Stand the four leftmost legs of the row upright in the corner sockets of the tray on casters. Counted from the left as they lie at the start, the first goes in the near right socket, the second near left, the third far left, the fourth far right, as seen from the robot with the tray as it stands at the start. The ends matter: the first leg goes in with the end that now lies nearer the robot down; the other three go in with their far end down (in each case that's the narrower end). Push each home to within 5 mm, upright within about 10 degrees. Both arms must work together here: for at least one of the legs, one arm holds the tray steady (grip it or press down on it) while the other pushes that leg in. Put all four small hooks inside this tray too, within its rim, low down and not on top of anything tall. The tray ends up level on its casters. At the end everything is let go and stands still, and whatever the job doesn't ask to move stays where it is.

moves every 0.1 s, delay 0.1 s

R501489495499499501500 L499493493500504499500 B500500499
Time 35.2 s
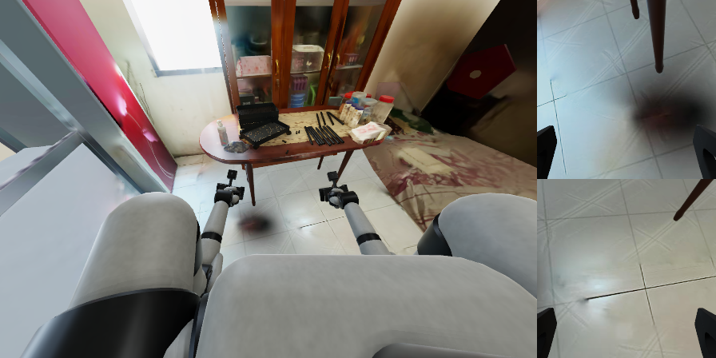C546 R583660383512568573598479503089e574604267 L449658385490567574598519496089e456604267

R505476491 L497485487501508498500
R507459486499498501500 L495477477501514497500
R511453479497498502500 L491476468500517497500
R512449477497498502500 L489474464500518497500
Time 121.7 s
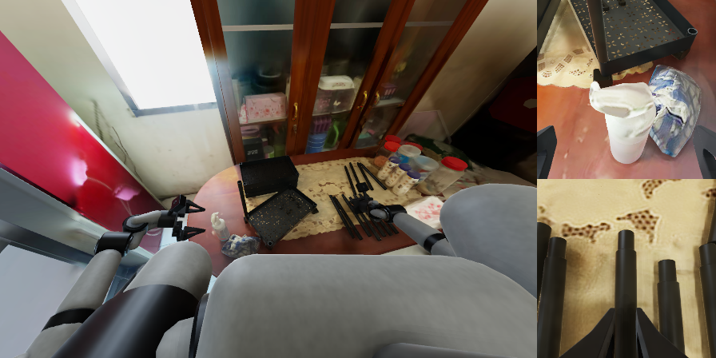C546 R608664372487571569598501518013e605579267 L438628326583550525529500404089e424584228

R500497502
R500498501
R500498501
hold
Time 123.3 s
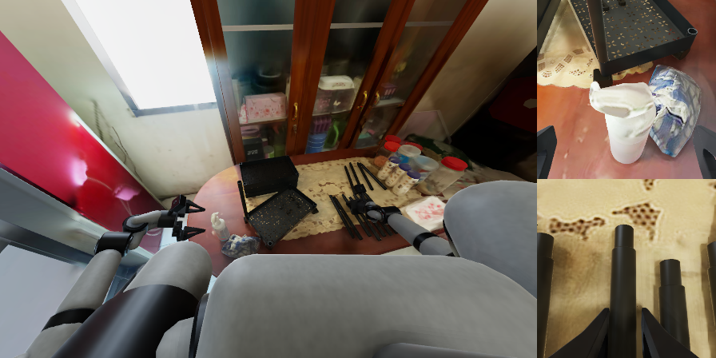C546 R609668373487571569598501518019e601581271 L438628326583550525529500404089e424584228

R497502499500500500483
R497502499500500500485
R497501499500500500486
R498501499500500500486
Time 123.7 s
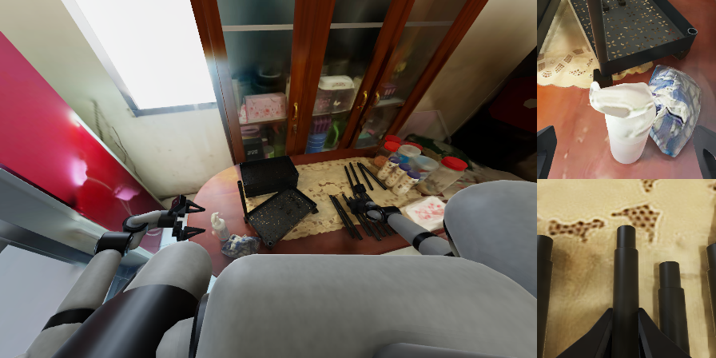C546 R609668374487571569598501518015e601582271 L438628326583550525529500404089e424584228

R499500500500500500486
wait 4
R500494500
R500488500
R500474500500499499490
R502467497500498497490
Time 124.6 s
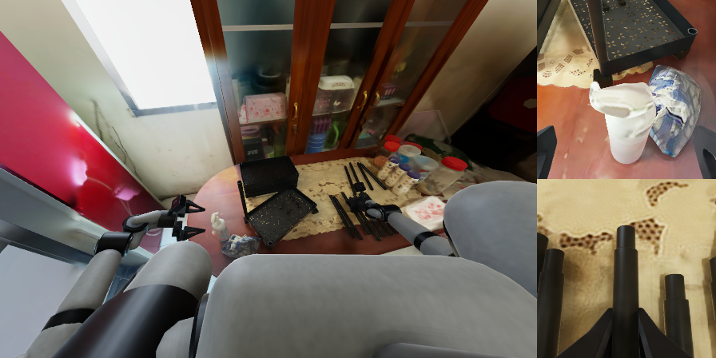C546 R607665375486570570598501518015e602580270 L438628326583550525529500404089e424584228

R499461497501493491490
R496460496501489487490
R493464496501487486490
R495467497501487485490
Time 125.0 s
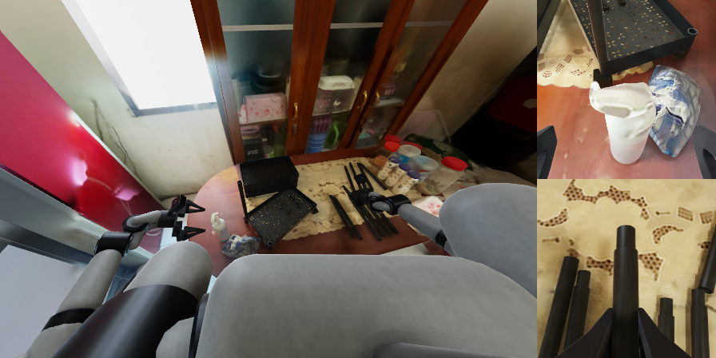C546 R604650375486570570595490529015e610572266 L438628326583550525529500404089e424584228

R493472498502487484490
R490470502503487484490
R488474501502487485490
R487476501502486485490
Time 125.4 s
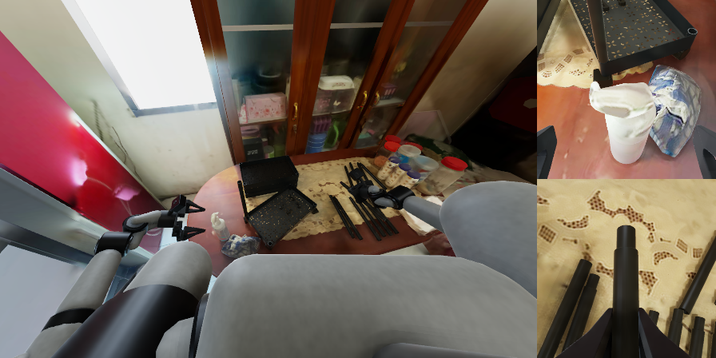C546 R599639374487571570584471545015e615563265 L438628326583550525529500404089e424584228

R487478502502486485490
R485480502502487485490
R482482502502487486490
R481484502502486486490
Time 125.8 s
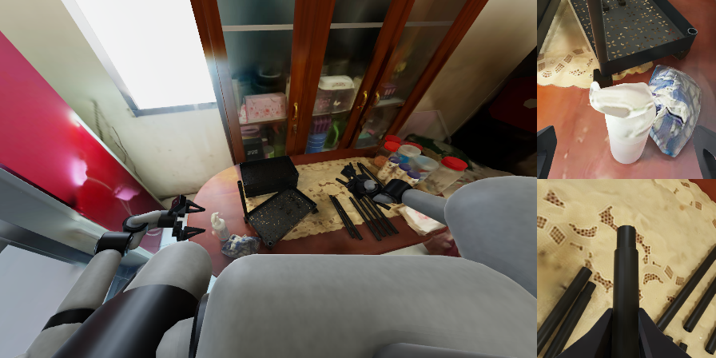C546 R593632375489571570566453558015e616558267 L438628326583550525529500404089e424584228

R482486502501486485490
R481488502501486485490
R479489503502486486490
R477491503502487486490
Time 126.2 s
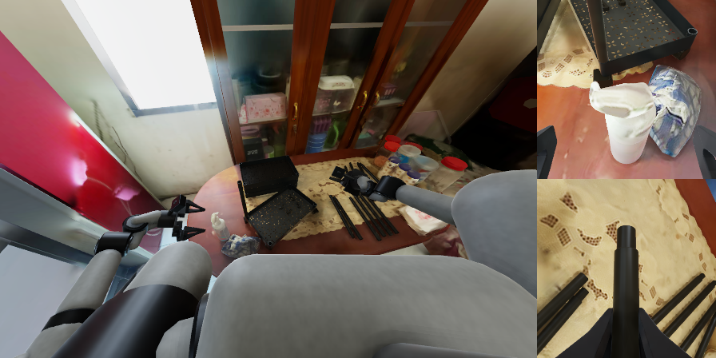C546 R586627376490571570542440568015e616555269 L438628326583550525529500404089e424584228

R476493503502487486490
R475493505502486487490
R476494505502486487490
R477496505502487486490
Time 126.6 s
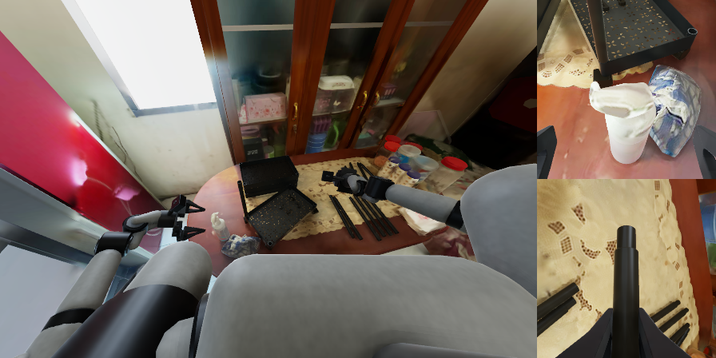C546 R576626377490571570516432571015e614555272 L438628326583550525529500404089e424584228

R477497505501487486490
R479499505501487486490
R480497506502487486490
R478498505501487486490
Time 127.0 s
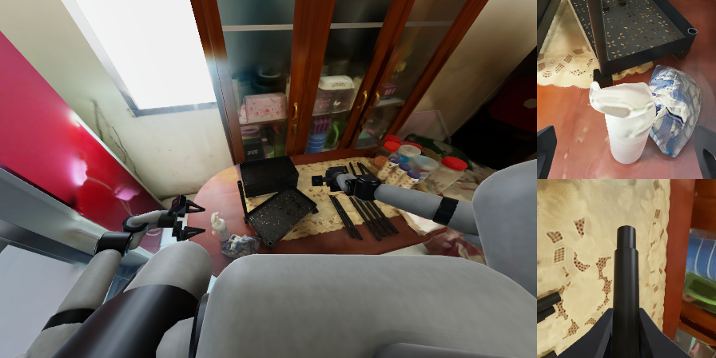C546 R567625379491571570488429570015e612555276 L438628326583550525529500404089e424584228

R477499505501487486490
R478498506502487486490
R480498506502487485490
R480499506501487485490
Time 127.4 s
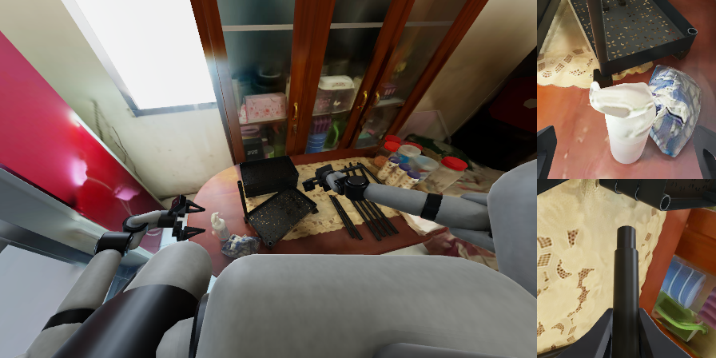C546 R557625380492571570461433563015e608555280 L438628326583550525529500404089e424584228

R480498507501487486490
R480498507502487486490
R481499506502487485490
R482500505501487485490
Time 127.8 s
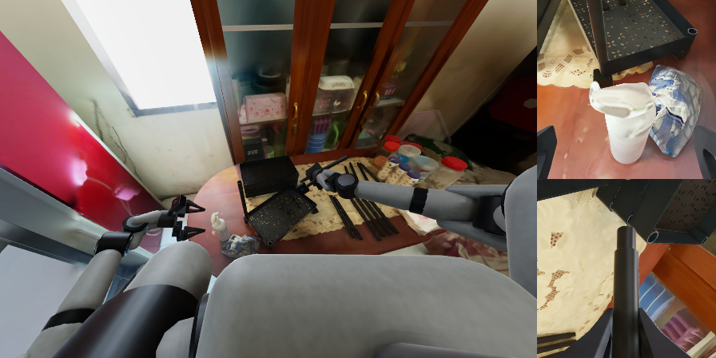C546 R549625382492571570437442552015e604554286 L438628326583550525529500404089e424584228

R482500506501488486490
R483499507502488485490
R484500506501487485490
R485501505501487485490
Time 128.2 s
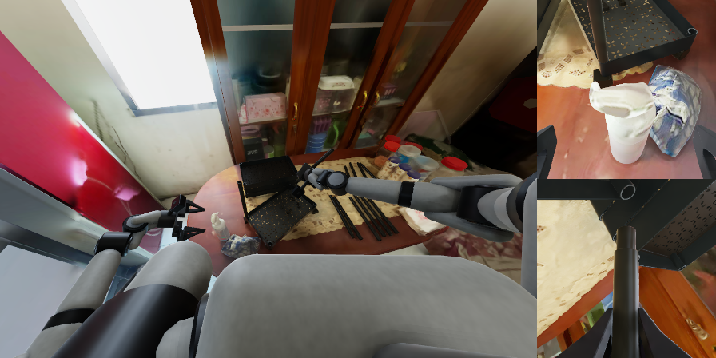C546 R541626384493571570418456537015e600553291 L438628326583550525529500404089e424584228

R488500507502488485490
R487501506502487485490
R488502506501487486490
R489502506501487485490
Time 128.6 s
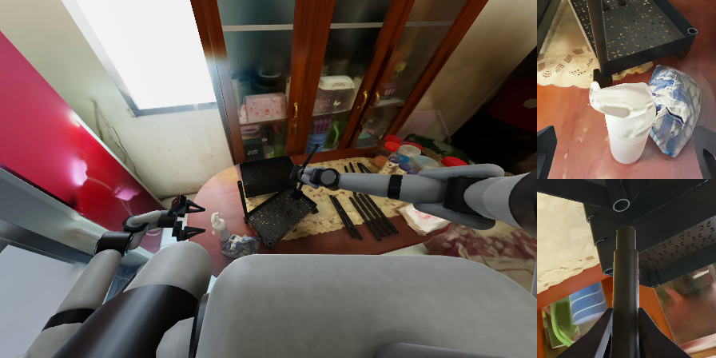C546 R535627386494571570406473519015e595551295 L438628326583550525529500404089e424584228

R491503506502487485490
R492503506502488486490
R496502505501493491490
R497501505501496495490
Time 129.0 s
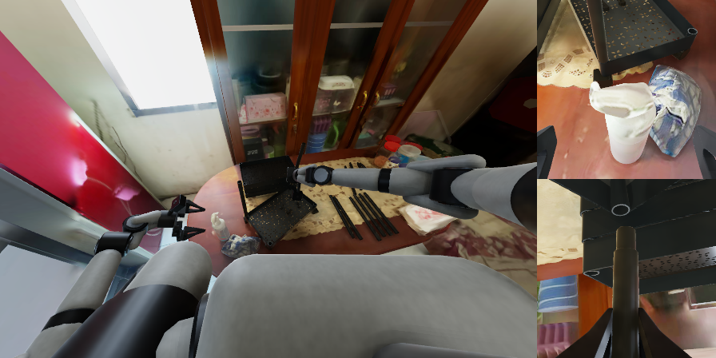C546 R531629388495571570400491502015e590549299 L438628326583550525529500404089e424584228

R498503504501496496490
R499506504500496495490
R499505504500496496490
R498503504500497497490
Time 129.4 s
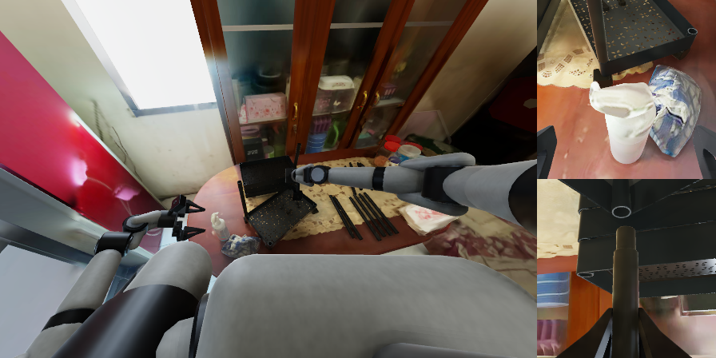C546 R530631389496571570400497497015e587549301 L438628326583550525529500404089e424584228

R499504503
R500502502
hold
R502500501
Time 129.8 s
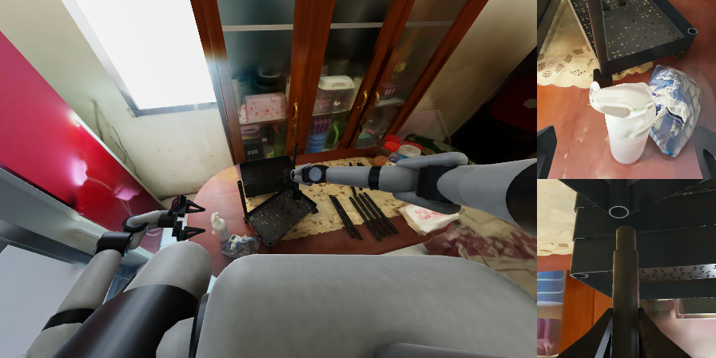C546 R529632390496571570400499495015e585550302 L438628326583550525529500404089e424584228

hold
R502500501
hold
hold
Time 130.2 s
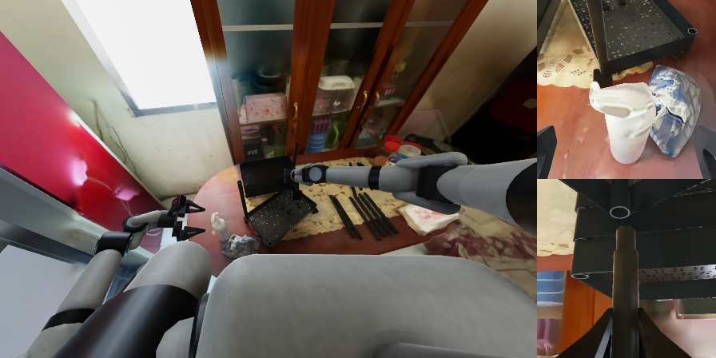C546 R529632390496571570400499495015e585550302 L438628326583550525529500404089e424584228

hold
R501503502
R501505503
R501506504
R500506504
R500506504
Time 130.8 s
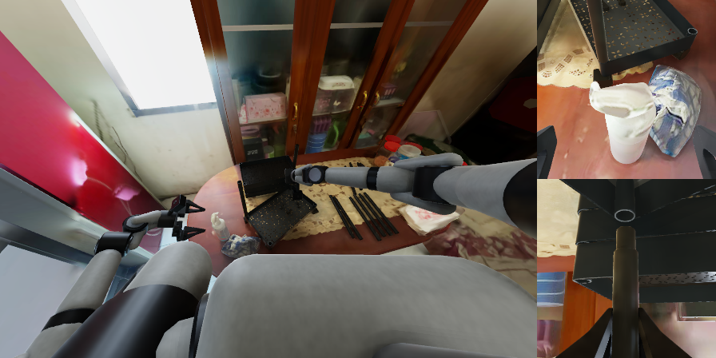C546 R530634392496571570400500495015e584551302 L438628326583550525529500404089e424584228

R500505503
R499503501
hold
hold
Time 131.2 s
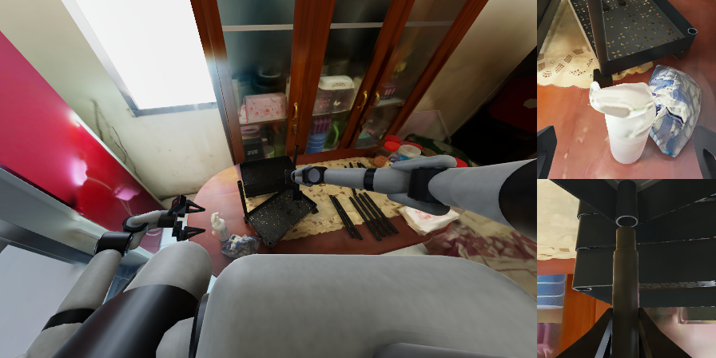C546 R530636393496571570400500495015e583552302 L438628326583550525529500404089e424584228

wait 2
R500502502
R500505503
R500506503
R499505501
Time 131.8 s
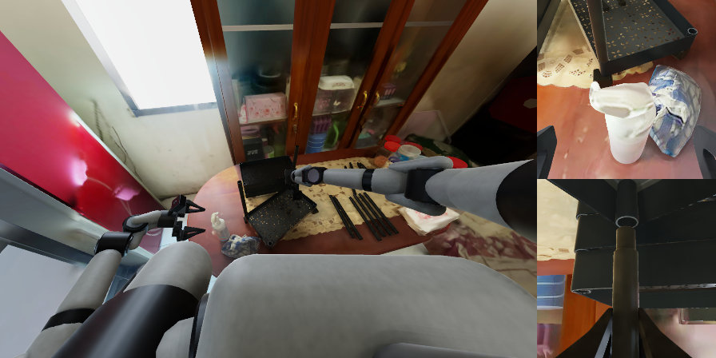C546 R531637394496571570400500495015e582553303 L438628326583550525529500404089e424584228

R499503502
R499503502
R500503503
R499504502
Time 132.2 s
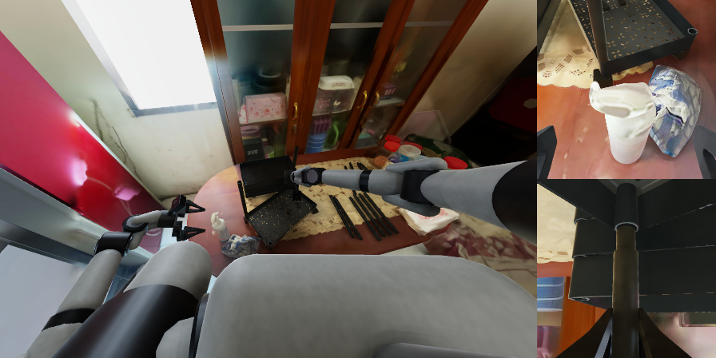C546 R530638395496571570400500495015e581554303 L438628326583550525529500404089e424584228

R499505502
R499507501
R500505500
R500504500
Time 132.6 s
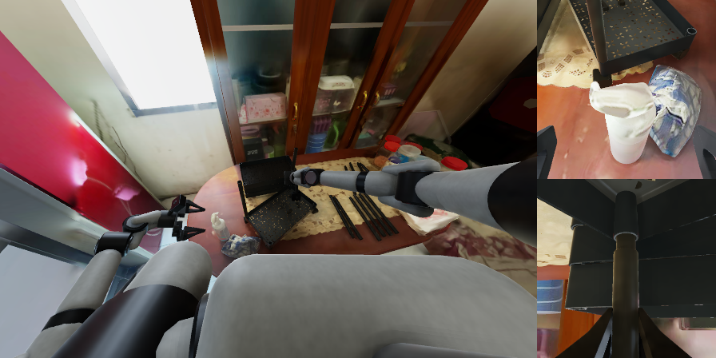C546 R530641395496571570400500495015e579556303 L438628326583550525529500404089e424584228

R500504500
R500504500
R500504499
R500502500
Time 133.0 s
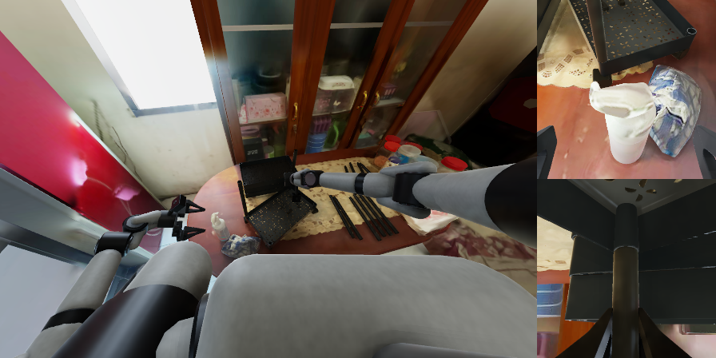C546 R530643395496571570400500494015e578557303 L438628326583550525529500404089e424584228

R500502500
R500504500
R500504499
R500500500
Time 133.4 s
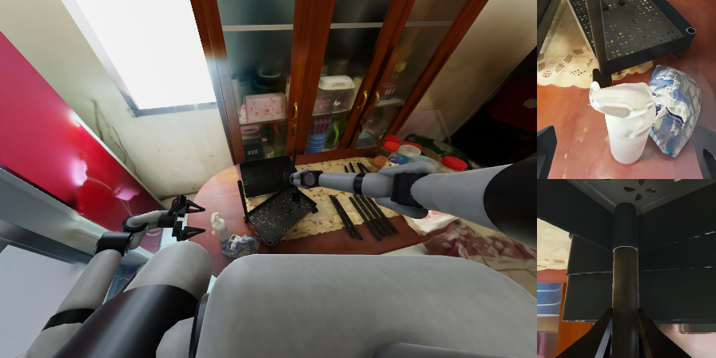C546 R530643396496571570400500494015e578557304 L438628326583550525529500404089e424584228

R500500500
hold
hold
hold
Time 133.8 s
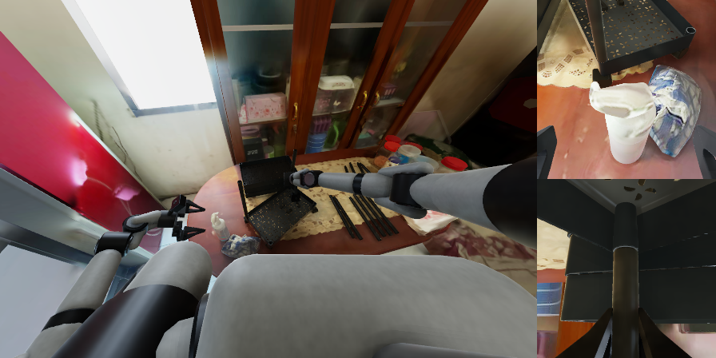C546 R530643396496571570400500494015e577557304 L438628326583550525529500404089e424584228

hold
R501499500501500500523
R500499500501500500523
R501497490500500500520
R502494482
R506491472499503502500
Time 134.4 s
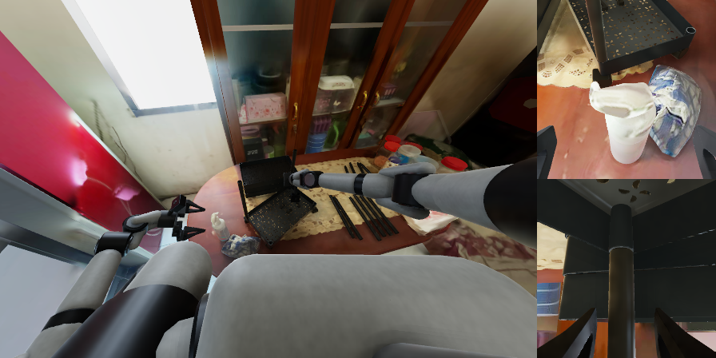C546 R529643393495571570400499494037e579557303 L438628326583550525529500404089e424584228

R512486470498507504500 Le495493499
R512488478499506503500 Le494493499
R513491486497508506500
R514491489495513510500
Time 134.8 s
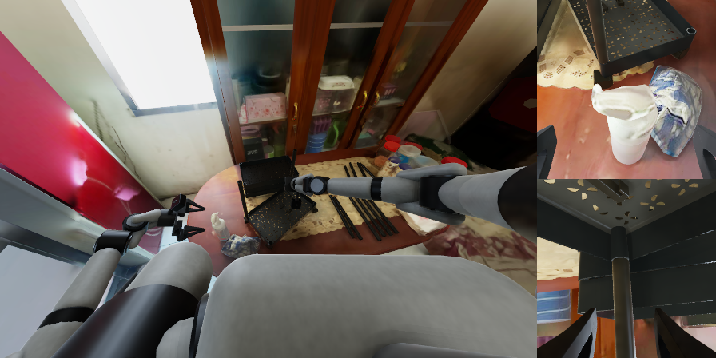C546 R530639383494573568400492500037e588554298 L438627327583550525529500404089e422582229

R514490490495515512500
R515491490495515512500
R517495488494515511500
R517495488494516511500
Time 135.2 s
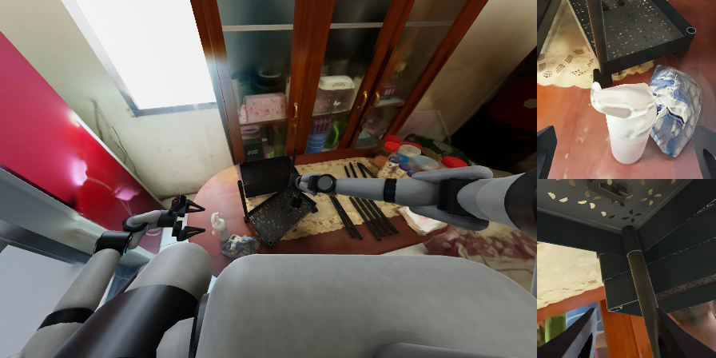C546 R534635379494577564405476520037e594552295 L438627326583550525529500404089e422582228

R517495488494516511500
R517496487493516511500
R519497487493517510500
R519496487494517509500
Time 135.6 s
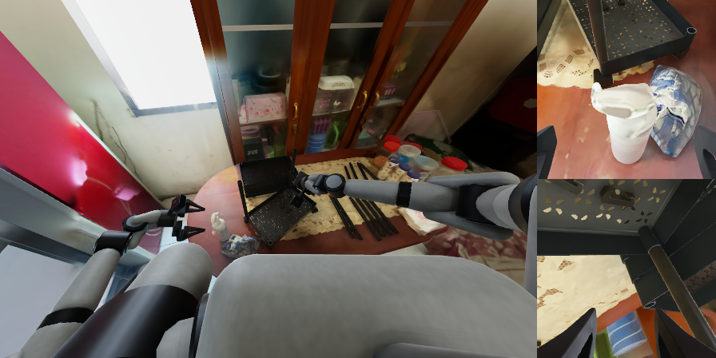C546 R540633375494581558417464542037e600552290 L438627327583550525529500404089e422582229

R519497485494516509500
R519498485494516510500
R521498485494517509500
R520498485493517509500
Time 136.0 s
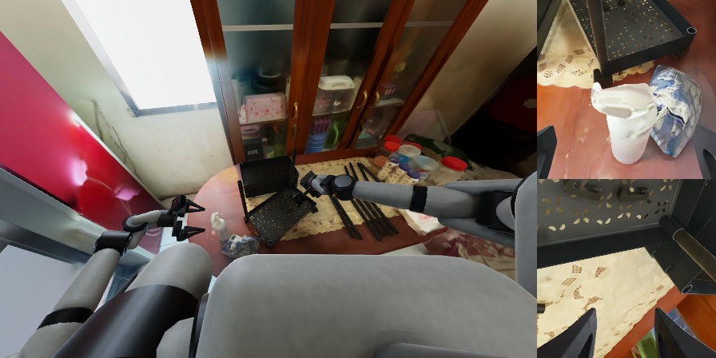C546 R546632370495585553435457562037e605551285 L438627327583550525529500404089e422582229

R520499485493517509500 Le497495499
R521499485494517508500 Le497495499
R521500484494517508500 L506493498499500500460
R520500484494517508500 L512485497500500500460
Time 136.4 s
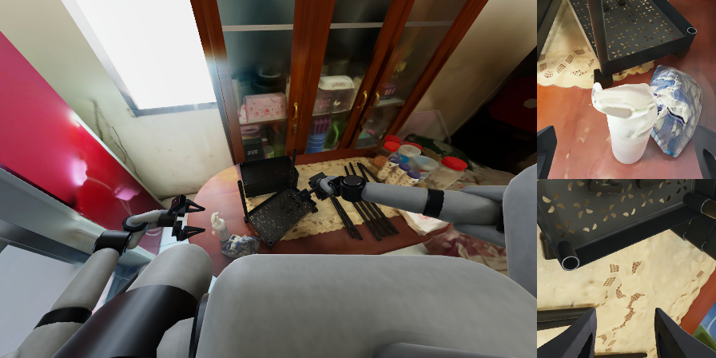C546 R553631364496589546457457579037e609550281 L438627326583550525530500404082e422581228

R519499487495516507500 L526483495501501499460
R517500488495515506500 L534487494500502498479
R513500490496512505500 L532492493499502497495
R512499491497511504500 L531497494500502497500e511508491
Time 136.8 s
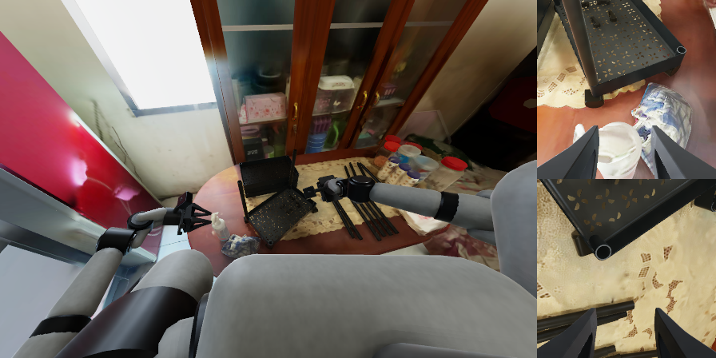C546 R560632359496592540480460589037e612550277 L448622325584549524527500404033e423581224

R513499490497511504500 L534500494501502498500e513510492
R513499490497512505500 L538502493501503498500
R514499491496512504500 L537502495
R514500490496512504500 L537505495500502499500
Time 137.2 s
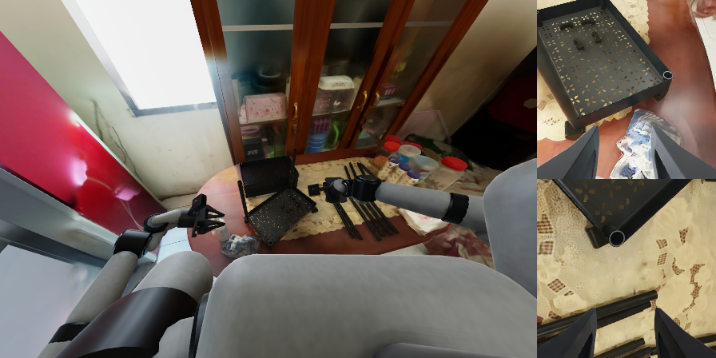C546 R564631356496593536497463593037e613549275 L461621322586546522525500403033e427584221

R513499490496512504500 L537505494500503499500
R513500490496512504500 L536507497e508508499
R513501490496512503500 L536510499e508508501
R513501490497512503500 L536508502
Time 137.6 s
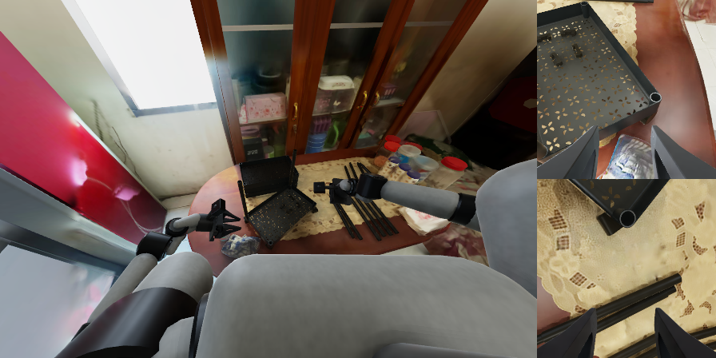C546 R569632353496595532515469594037e615549273 L476625320587545519522499402033e428586221

R512501490496512503500 L533506505501499502500
R513501491496513503500 L534508505
R513501491496513503500 L534509504500500502500
R512502490496512503500 L533509505500499503500
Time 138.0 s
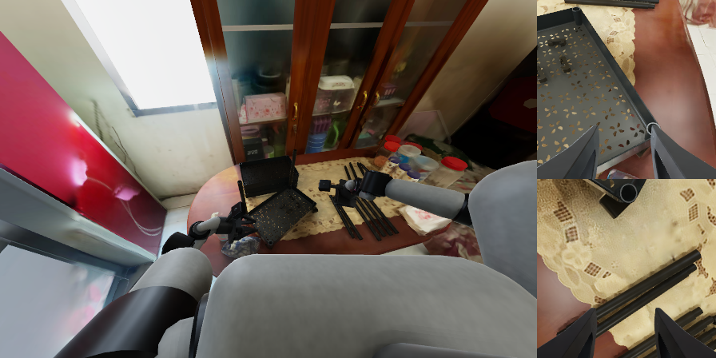C546 R574632350496596528533475591037e616550271 L490630320587545520524498403033e430588223

R512504490496512503500 L533508507501498504500
R512503491496512502500 L532507507501498503500e496501520
R512504490496513502500 L531506511500496504500e498503522
R512505491496514502500 L530506516500494506500
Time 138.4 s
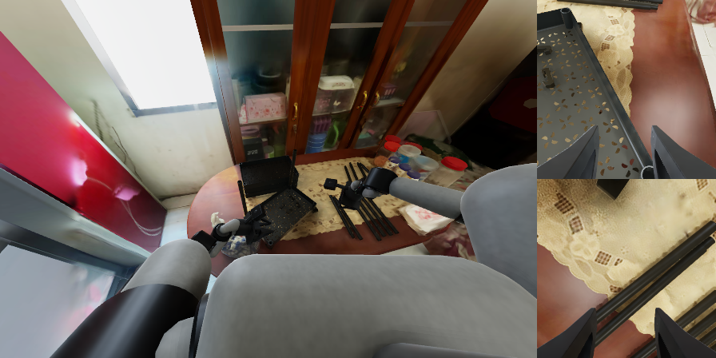C546 R578633347497597523550481585037e616551270 L504635321585549522527497404033e430590229

R511505491496512502500 L526503516500493505500
R510507491496512502500 L526500520499491505500
R511508491495514502500 L526502522498489507500e516512525
R510508492495513502500 L524499520499491505500e514509524
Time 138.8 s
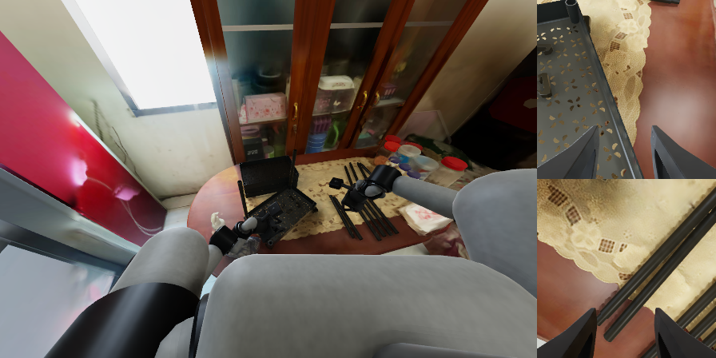C546 R583635345497598519565487575037e616554269 L516638326578556529537496407033e435595236

R508509492496513502500 L521500522500490506500
R509509493496514502500e497509500 L523502525499488508500
R508510492496512501500e497506501 L525499519498491505500
R509509493495512501500 L523498523499490505500
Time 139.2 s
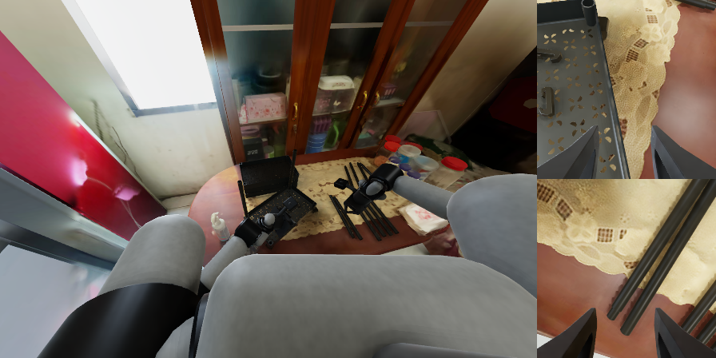C546 R587638343497599515578493562037e615559268 L527640332568563536549496413033e444600244

R508510495496514501500 L523502525499488507500
R507510495496512501500 L525500517499491504500e529506522
R504515491495513502500 L523499520500493503500e527504522
R506516493495516501500 L520504522499494504500
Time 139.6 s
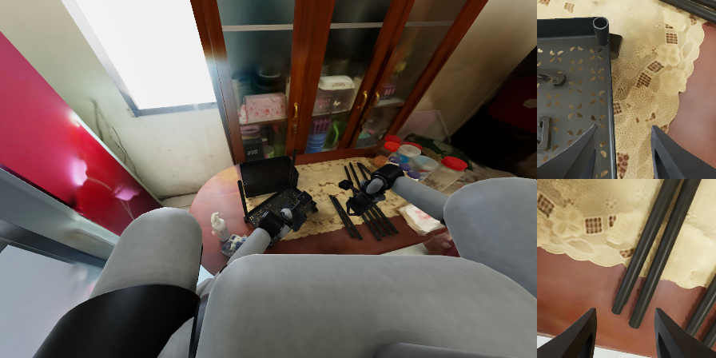C546 R590641341498599510588496547037e613565268 L536642340558569543561498421033e457604252

R504513495496511501500e492512502 L516503515499496502500
R499516493495510502500e491511503 L515500514
R505513496496512500500 L511505514
R507511501498513499500 L511508513501499502500
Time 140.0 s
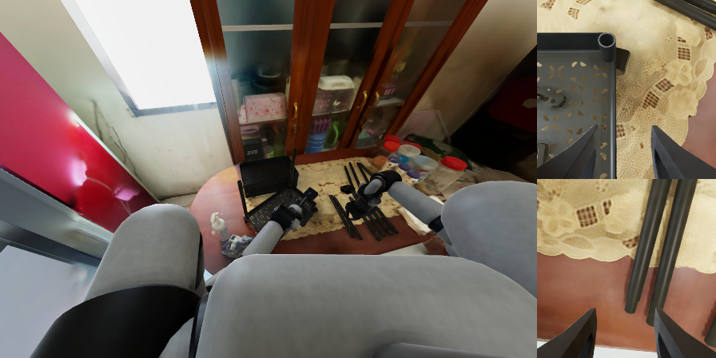C546 R593647340499600505595500531037e609573268 L543645345555571544564498423033e465605258

R497515496497508501500 L508501512
R497516494496506501500 L506500509
R501510497498505500500 L505501507
R502507499499504500500 L503501506
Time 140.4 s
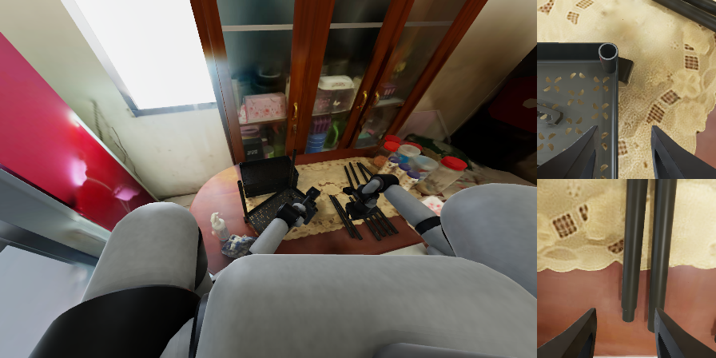C546 R593652340499600502598500519037e604580268 L546647348554571544565498424033e469605261

R501508497498503500500 L503500506
R501508497498503500500 L502500506
R501507499 L501500505
R501505499499502500500 L500499505
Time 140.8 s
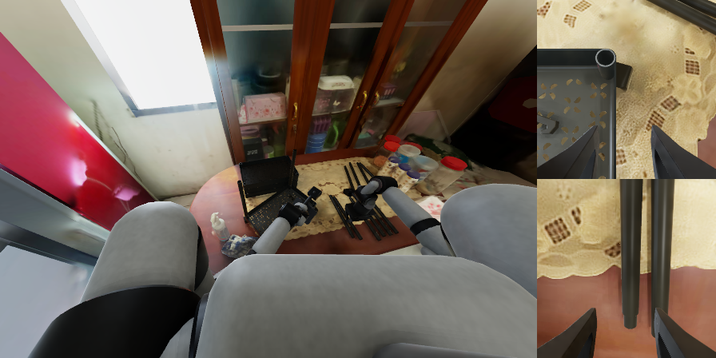C546 R594655339499600501599501514037e602582269 L548648349554571544565498424033e471605262

R501502499e495505500 L499499504
L499499503
R498500499 L498499503
R495499499 L498499503
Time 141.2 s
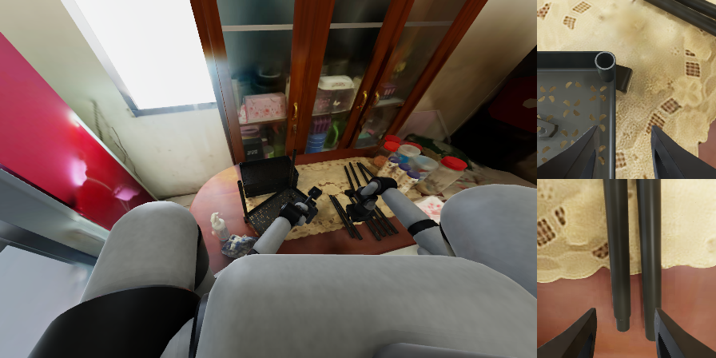C546 R596656339500600500599500512037e601583269 L548648350554571544565498424033e471604262

R496499499 L498498503
R498499500 L498498503
L499498502
hold
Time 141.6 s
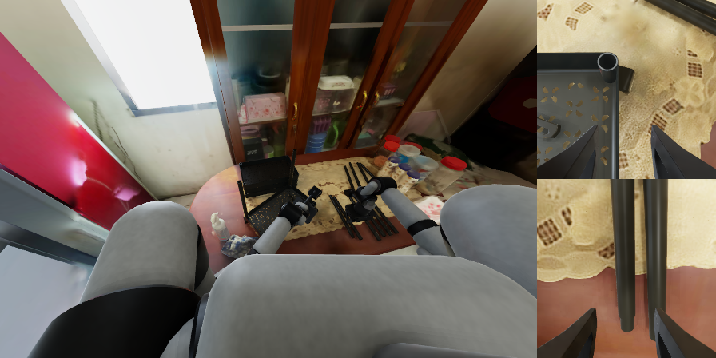C546 R595656339499600500599501512037e600584269 L548648350554571545565499424033e471604262

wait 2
R499507499500499499490 L499505503500500500490
R499514498500498499490 L498510505500499500490
R500517497500498500494 L498513503499499500495
R505515498 L499511501
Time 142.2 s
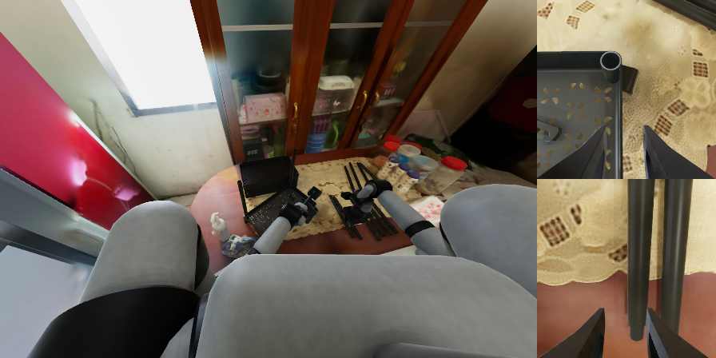C546 R592660338498600499599502515026e600584269 L548650351554571545565500424023e472604263

R507507501 L500507500
R504507501 L500508500
R503508502 L500509499
R503507501 L500508498
